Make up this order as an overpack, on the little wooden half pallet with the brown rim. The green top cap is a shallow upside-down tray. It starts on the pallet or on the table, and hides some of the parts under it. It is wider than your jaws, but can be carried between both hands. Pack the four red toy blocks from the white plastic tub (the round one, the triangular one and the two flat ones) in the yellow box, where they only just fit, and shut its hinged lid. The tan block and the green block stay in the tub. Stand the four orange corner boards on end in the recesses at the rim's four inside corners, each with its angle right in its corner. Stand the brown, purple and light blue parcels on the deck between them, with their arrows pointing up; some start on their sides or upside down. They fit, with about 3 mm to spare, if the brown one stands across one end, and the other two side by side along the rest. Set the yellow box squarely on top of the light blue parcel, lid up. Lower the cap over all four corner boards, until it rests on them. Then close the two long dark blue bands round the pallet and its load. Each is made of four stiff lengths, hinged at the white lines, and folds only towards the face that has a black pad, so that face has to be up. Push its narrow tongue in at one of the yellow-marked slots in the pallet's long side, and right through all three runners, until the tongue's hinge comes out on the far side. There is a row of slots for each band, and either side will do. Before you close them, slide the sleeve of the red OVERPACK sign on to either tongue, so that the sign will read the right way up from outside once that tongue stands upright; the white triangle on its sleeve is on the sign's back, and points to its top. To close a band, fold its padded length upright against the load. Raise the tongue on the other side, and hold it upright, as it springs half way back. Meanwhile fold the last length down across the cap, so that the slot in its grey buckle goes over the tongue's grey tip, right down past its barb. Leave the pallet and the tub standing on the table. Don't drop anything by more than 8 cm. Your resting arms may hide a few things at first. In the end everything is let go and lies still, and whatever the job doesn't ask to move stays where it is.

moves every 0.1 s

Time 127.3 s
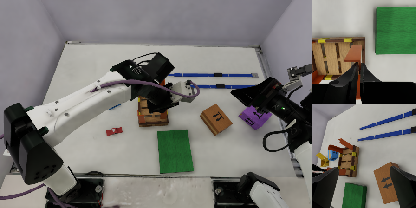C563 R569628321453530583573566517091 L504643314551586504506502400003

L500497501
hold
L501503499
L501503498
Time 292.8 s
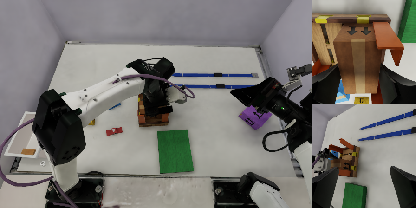C563 R568628321453529583573566518091 L494659323525597506507505400059

L496505495499500502490
L495508495498500502490
L495509495498500503490
L496507493497500502490
L498505491496500500490
L500503489495501499490
L501503489495501499490
L501503488495501499490
L501502489495501499490
L501502489495501499490
L501503489495501499490
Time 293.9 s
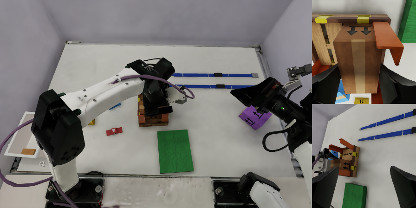C563 R568628321453529583573566518091 L494659323525597506507505400059

L501502490496501498490
L501502490496501499490
L501502491496501499490
L501502492496500499490
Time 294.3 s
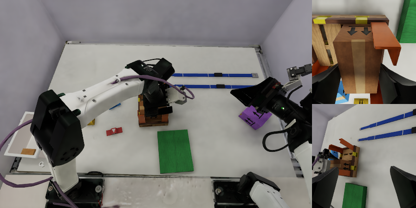C563 R568628321453529583573566518091 L495659322526596506507504400059

L501502493496500499490
L500502494
L500502494
L500502495
L500502495
L500502495
L500502495
L499499495
L499496494498500501490
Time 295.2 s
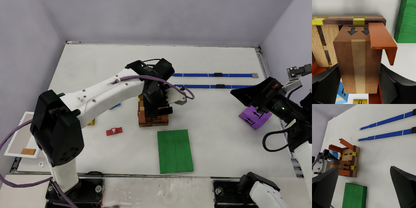C563 R568628321453529583573566518091 L495659321527596503507502400059

L499493493
L498490496
L497487498
L497486498
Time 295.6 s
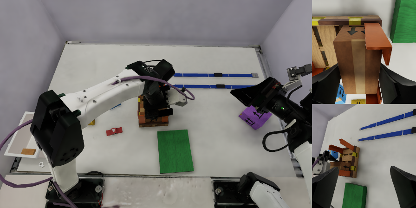C563 R568628321453529583573566518091 L495659319527596502506500400059

L498489497
L498492497503499502490
L499495498504498501490
L498495500504498501490
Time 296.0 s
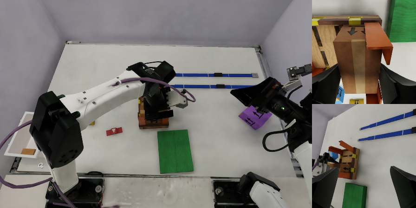C563 R568628321453529583573566518091 L495659317527596501506499400059

L498498502505498501490
L497500505504498502490
L497501505504498502490
L499501504503499501490
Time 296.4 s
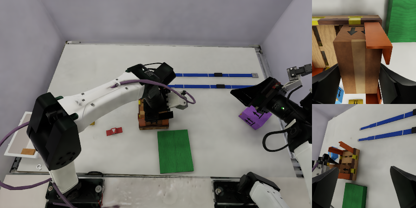C563 R568628321453529583573566518091 L495659316527596501506500400059

L500501502502499500490
L500501502
L500501502
L500501502
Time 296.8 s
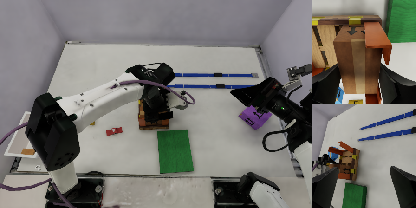C563 R568628321453529583573566518091 L495659316528596502506500400059

L500501502
L500501502
L500501502
L499501502
L500501502
L499501502
L499501502
L499501502500499501517
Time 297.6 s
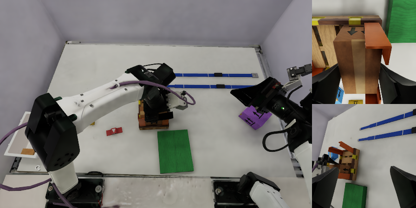C563 R568628321453529583573566518091 L495659316527596502506501400060

L499501502500499501517
L499500502500499501515
L499499506
L499499508
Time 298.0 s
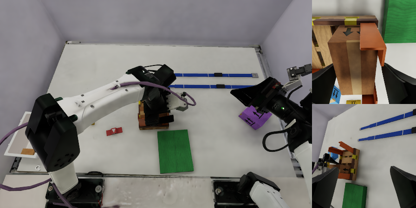C563 R568628321453529583573566518091 L495660315527596500506499400075

L499499508
L499499507
L496493506501500501500
L492487505500500502500
L488475504500501502500
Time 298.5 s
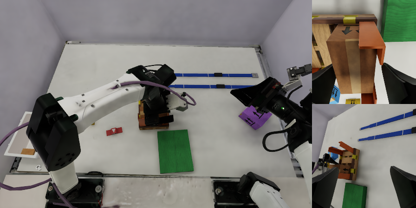C563 R568628321453529583573566518091 L495659315526597499507498400075

L483466503500502502500
L484457504501500501500
L487450504502498500500
L480455516508480499500
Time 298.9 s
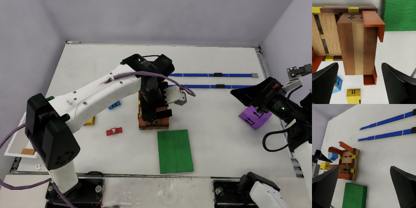C563 R568628321453529583573566518091 L492649316525597499508497400075

L470465526513463499500
L457474529514450498500
L453477529514444497500
L456478528515444495500
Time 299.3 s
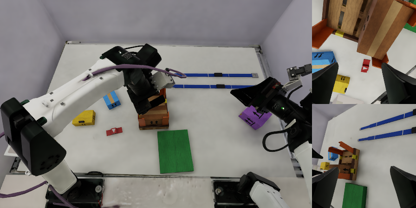C563 R568628321453529583573566518091 L481644322520597517547505412075

L460479527515444494500
L460485527515444494500
L459489527516444493500
L458497528516443493500
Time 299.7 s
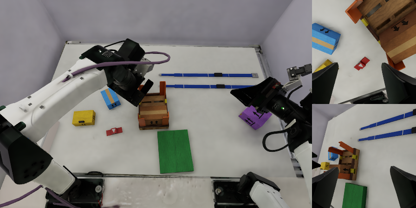C563 R568628321453529583573566518091 L469642328510594533584510447075

L458501528517443493500
L458507529518443494506
L458512529518444494506
L458519528517445494507
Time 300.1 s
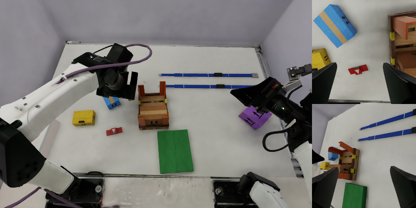C563 R568628321453529583573566518091 L457648333493591541599510496081

L458523528516445494500
L463526527514452494500
L468530526512458494500
L476534518509472497500
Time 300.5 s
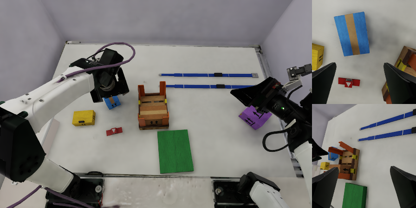C563 R568628321453529583573566518091 L447657338480589542592503539083

L481534510506484500500
L487520507506492502500
L491507509506495502500
L492500511506496502500
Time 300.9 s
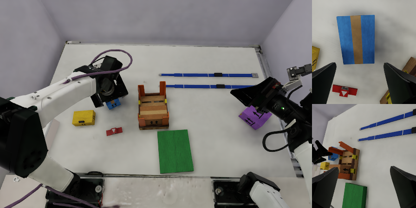C563 R568628321453529583573566518091 L446664338478589541589501546083

L491499509505496503500
L490500507504497503500
L490500507504497503500
L491501505503497503500
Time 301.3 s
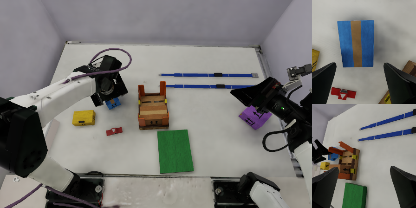C563 R568628321453529583573566518091 L445664339477587543588500547083

L494501503502498503500
L497501500
hold
hold
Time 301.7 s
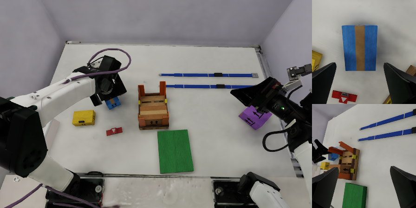C563 R568628321453529583573566518091 L443664340474586544587501549083

hold
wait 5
L500505506500502499505
L498510512501502499505
L498512514501503499500
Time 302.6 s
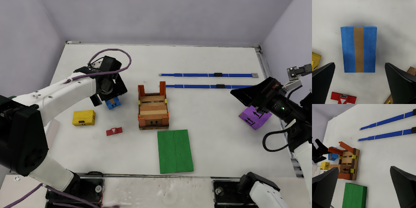C563 R568628321453529583573566518091 L443665341474586544587501549088

L496514513
L495512511
L496511509
L497510508500502499500
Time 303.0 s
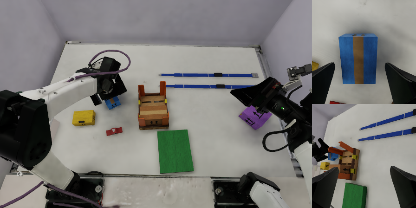C563 R568628321453529583573566518091 L442669344473585545587501549088

L498509506
L498509504
L497509503499501499500
L496510503
